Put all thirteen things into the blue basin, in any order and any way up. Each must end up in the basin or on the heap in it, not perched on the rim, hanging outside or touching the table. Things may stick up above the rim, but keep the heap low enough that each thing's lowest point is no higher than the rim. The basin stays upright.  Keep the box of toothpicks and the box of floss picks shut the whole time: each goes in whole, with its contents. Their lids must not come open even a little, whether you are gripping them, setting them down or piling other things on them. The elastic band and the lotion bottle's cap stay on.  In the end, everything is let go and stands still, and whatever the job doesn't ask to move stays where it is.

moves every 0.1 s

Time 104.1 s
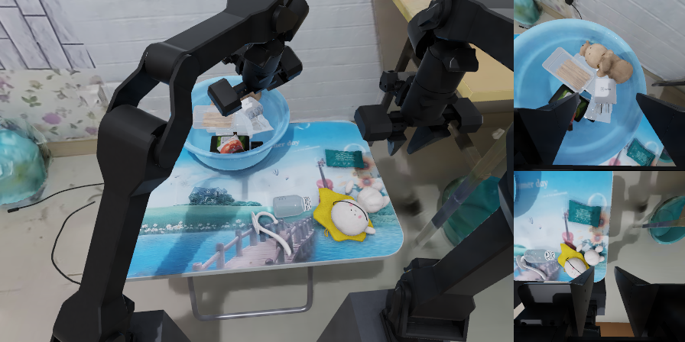C552 R561612349501600498599500513030 L493616391486590541581487557086

hold
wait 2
L492498501
L474491506500499499500
L450482509501498498500
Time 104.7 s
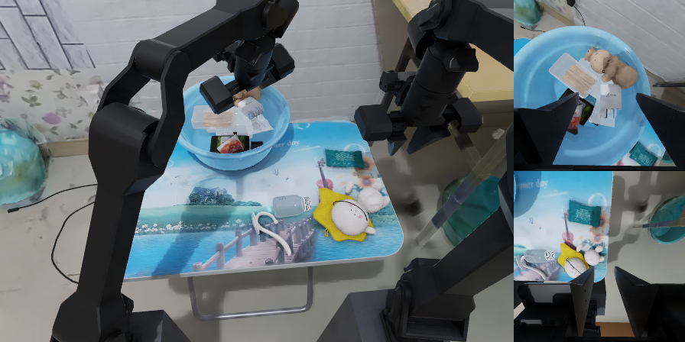C552 R561612349501600498599500513030 L486614392486590540580487558086

L427474509502498497500
L411468504503498496500
L403467495504498497500
L402466485506498498500
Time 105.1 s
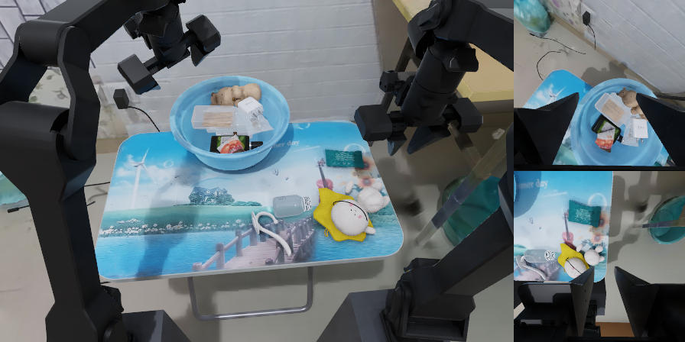C552 R561612349501600498599500513030 L450601392489589544577480560086

L408469476507499499500
L418472471507499501500
L433477470507499502500
L452483473505500503500
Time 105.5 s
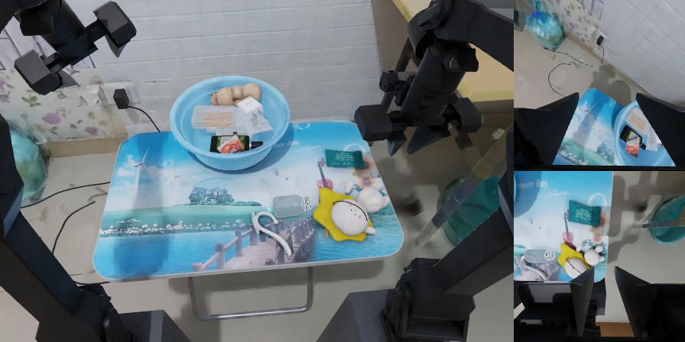C552 R561612349501600498599500513030 L419590381488584552577475559086

L472490483503500502500
L490496493
L499500498
hold
